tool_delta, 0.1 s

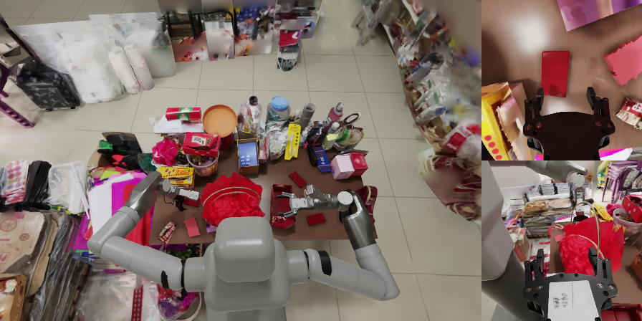R 161 1027 365, -99 13 0, 0 5 100, 70. L -301 1284 475, 28 96 4, -15 8 -99, 69. Camera 1334, -1 87 49, 100 1 0

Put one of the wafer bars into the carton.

R500500500 L500498503500500500500
